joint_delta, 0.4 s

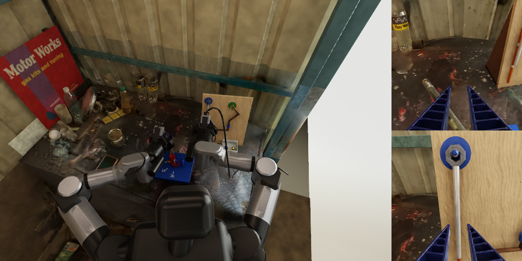R joints -93 -53 71 -104 -18 82 1, 625 -151 208, 96 -17 -21, -17 -98 0, 27. L joints -86 66 -68 -118 24 55 9, 566 56 184, 89 -34 -30, -36 -93 0, 26. Camera -115 -40 1040, 63 -4 -78, -6 -100 0

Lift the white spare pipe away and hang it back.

R500513503549504465491493 L500500500500500500500499
